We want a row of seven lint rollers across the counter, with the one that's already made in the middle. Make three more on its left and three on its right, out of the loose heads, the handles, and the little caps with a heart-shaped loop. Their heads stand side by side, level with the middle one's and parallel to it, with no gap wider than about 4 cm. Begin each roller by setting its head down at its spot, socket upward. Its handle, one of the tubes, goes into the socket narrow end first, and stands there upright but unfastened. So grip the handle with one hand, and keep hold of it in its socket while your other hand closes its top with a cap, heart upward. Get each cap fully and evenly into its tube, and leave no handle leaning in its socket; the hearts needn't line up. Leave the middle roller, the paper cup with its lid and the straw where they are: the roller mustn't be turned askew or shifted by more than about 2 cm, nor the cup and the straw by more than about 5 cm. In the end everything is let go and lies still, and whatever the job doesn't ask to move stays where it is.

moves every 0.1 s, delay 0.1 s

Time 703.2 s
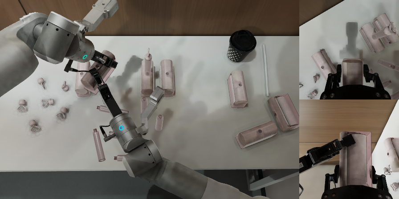C565 R464674347450502586503600499062e568680253 L472672359523589540587500451046e405602273

L500500500500500500460
L500500500500500500460
R499500500499500500514
R499500500499500500509
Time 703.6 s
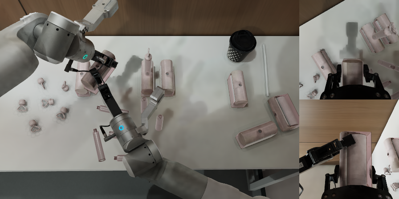C565 R465674347450502586503600499062e568680253 L472672359523589540587500451046e405602273

R499500500500500500508
hold
hold
hold
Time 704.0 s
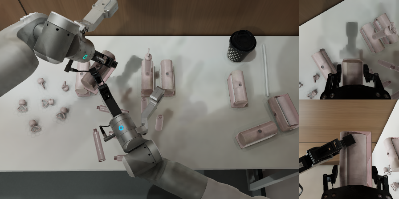C565 R464674347450502586502600499070e568681253 L472672359522589540587500451046e406602273

hold
R506500492 L500500504
R511499483 L501500508
R514502477 L502501513
R515503477500498499500 L503501516
R518504482504494495500 L501504514500498499490
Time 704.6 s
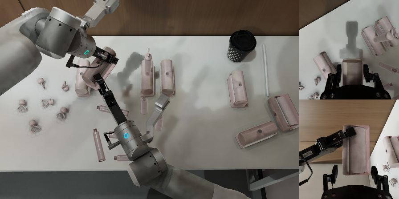C565 R469673339449502586503600500070e576680250 L473672364522589540587500451046e409602275

R520505487509491491500 L500506511500497499490e510496504
R523504492511490489500 L499509508500496500490e509495503
R522503493511489488500 L497507508501496501490
R523499497512488489500 L497507507500496500490
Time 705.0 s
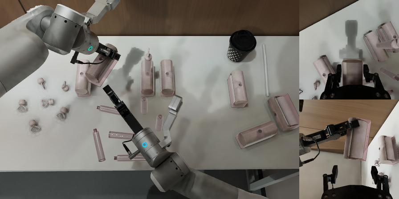C565 R478675334437500578517598514070e590676247 L473674367521589541589500455046e412602277

R523500497512488489500 L497509506500496500490
R525501499512489488500e530480496 L497510506500496500490
R523501498512489488500e526480495 L497510505500496500490
R525500500512489488500 L497510504500496500490
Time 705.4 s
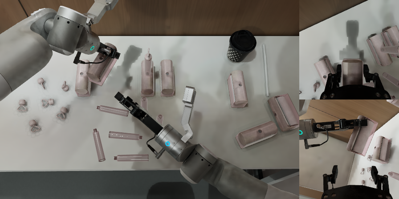C565 R486676332424500565528590533070e603667246 L472677370519588543592500460046e414604278

R526501500511489488500 L498510504500496500490
R527503500511489488500 L497510504500496500490
R527505499511489488500 L497510504499496500490
R529506499511489487500 L497510503499495500490
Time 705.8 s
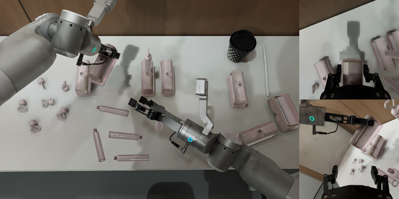C565 R495678330415504553534580550070e610660244 L471680371517588543594500465046e415605279

R529506498510489487500 L497509504500495500490
R529507499510489487500 L497510503500496500490
R529508498510489487500 L497510503500496500490e499515502
R530508497509489487500 L497510503500496500490e498517502
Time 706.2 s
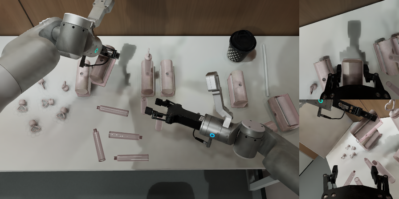C565 R507682328408516537538562569070e616651243 L470684373513589545596501471046e416608280

R530508497509488487500 L498510502499495499490
R530508497509488487500 L496509503499495499490
R531508498509489487500 L498508504500496499490
R531508497509489487500 L498508503500496500490
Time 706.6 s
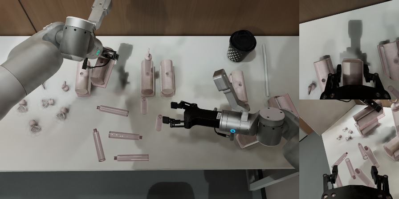C565 R517685325407528524535548580070e619646243 L469688374511589545597499477046e416612281

R531507497508489487500 L498509502500495500490e500517502
R532507497508488487500e502493501 L498509503500495500490e500519502
R532506498508488487500e501494501 L499511501499496499490
R531506499508489487500 L497509502500496500490
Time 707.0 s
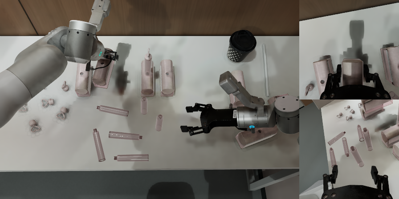C565 R531690321412546509525530592070e620641244 L468691375507589545599500484046e417618281

R531505498508489487500 L499509502500495499490
R532505498508488487500 L498509502500495499490e502516501
R533504498508488487500 L498510502500496500490e502518501
R532504499507488487500 L499512501499496499490
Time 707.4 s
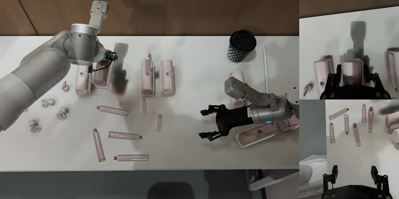C565 R542693319420560500514518597070e620638245 L467694376505589546599500489046e418621282

R532504498507488487500 L498511501499496500490
R532503499507488487500 L498510501500496500490
R532503498507488487500 L498511501500496500490e502515500
R533503499507488487500 L497514500499496500490e502518500
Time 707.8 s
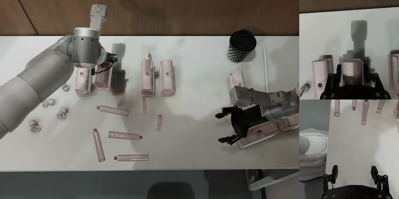C565 R557697317436576492496507600070e621634246 L466698377501589546600501496046e419625282

R533503499507488487500e502478504 L499516499499496499490
R532502500506488487500e501472505 L498516500
R530500502505490489500 L498514500
R522499502504492492500 L498512499500498500490
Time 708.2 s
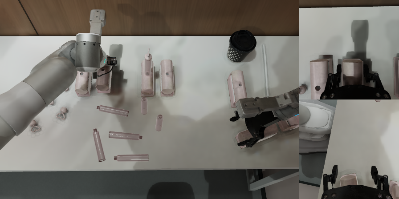C565 R570699315452587488479501598070e621627247 L466704376500589546600500499046e420630282

R517500501503494493500 L499510499
R514500501503495494500 L499508500
R512499501502495495500 L499507500e502510499
R509499500502496496500 L499506500e501510499
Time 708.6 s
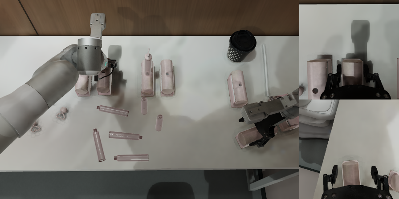C565 R575700315460591488472501596070e621623248 L465707376499589546600500500046e420631282

R507498501502497497500 L501505499
R507499501502497497500 L500503500
R508499501501497497500e499488502 L500503500
R507499500501497497500e498486502 L500504500
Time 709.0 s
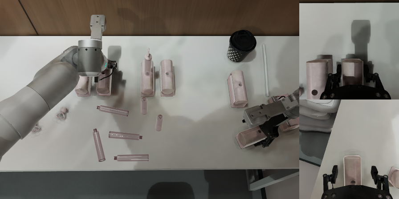C565 R579700314466593487466501594070e621620248 L465708376499589546600500501046e421634281

R507498502502498497500 L500504500
R503498502 L500502500
R500498501
R500498501
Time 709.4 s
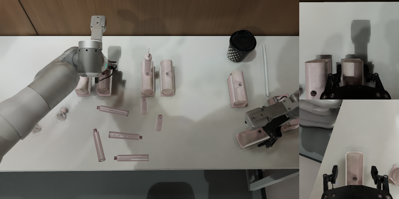C565 R580700315468594488465501594070e620618249 L465709376500589546600500501046e421634281

R500498501
hold
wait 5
L500501500500500500514
L500501500500500500507
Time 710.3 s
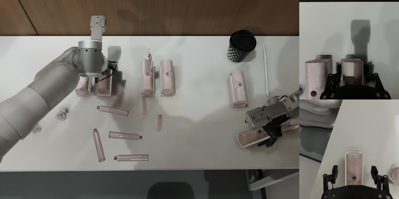C565 R580700315468594488465500594070e620617249 L465709376500589546600500501046e421634281

L500500500500500500505
hold
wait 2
R498511500 L500500500500500500505
R496522499 L500500500500500500505
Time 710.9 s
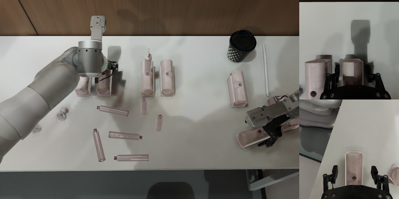C565 R580700316468594489465500594070e620618249 L465709376500589546600500501053e421634281

R496527495
R497524495
R499514496499500500460e496498505
R500507497499500500460e497496503
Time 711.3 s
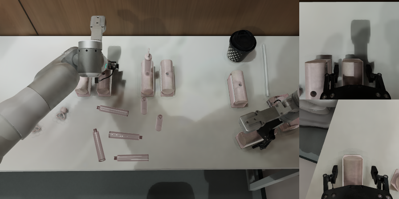C565 R579708315468594489465499594064e620619250 L465709376500589546600500501057e421634281

R500500500499500500460
R498499501500500500460
R500500500500500500460
R500500500500500500460
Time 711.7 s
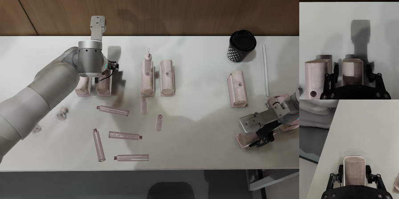C565 R579709315468594488465500594046e619618251 L465709376500589546600500501057e420634281

R499490502500501500490 L500487498
R497479503500503500490 L500475495
R487478511500510501490 L500470496
R480483517500516501490 L500474496
